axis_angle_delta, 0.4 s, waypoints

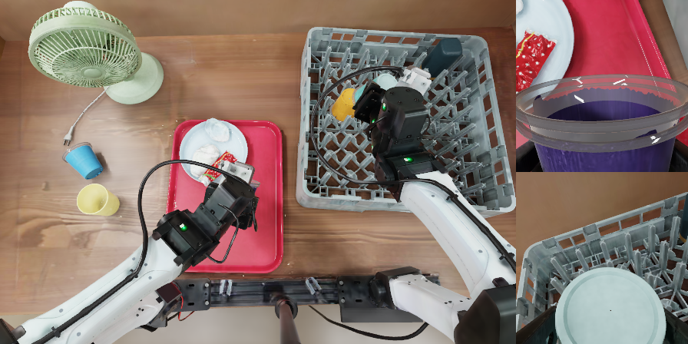R 420 -242 217, 89 -22 -40, -32 -92 -22, 58. L 219 74 112, 51 -26 -82, -36 -93 7, 63. Camera 65 30 783, 30 0 -96, -2 -100 -1

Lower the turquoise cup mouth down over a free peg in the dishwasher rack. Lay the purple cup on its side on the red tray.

right position: 3.3 -7.9 -1.8; rotation: -0.79 0.01 -0.61 16.1; gripper: 5.5
left position: -1.7 0.6 -2.1; rotation: 0.32 0.26 0.91 6.1; gripper: 6.0
